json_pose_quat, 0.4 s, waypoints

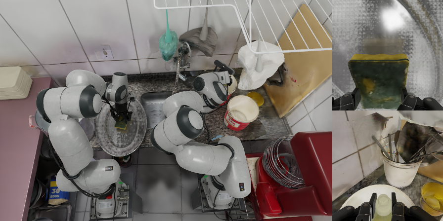R 566 -429 373, 53 -65 -54, -77 -63 1, 28. L 398 251 167, -41 13 -90, -31 -95 0, 65. Camera -194 -17 1358, 48 -2 -87, -6 -100 -1
{"right": {"position": [0.566, -0.429, 0.373], "rotation": [0.209, 0.795, -0.374, 0.430], "gripper": 0.028}, "left": {"position": [0.398, 0.251, 0.167], "rotation": [0.033, -0.963, 0.154, 0.217], "gripper": 0.065}}

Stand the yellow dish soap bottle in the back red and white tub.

{"right": {"position": [0.563, -0.435, 0.355], "rotation": [0.210, 0.791, -0.379, 0.432], "gripper": 0.000}, "left": {"position": [0.403, 0.257, 0.154], "rotation": [0.037, -0.964, 0.167, 0.204], "gripper": 0.024}}
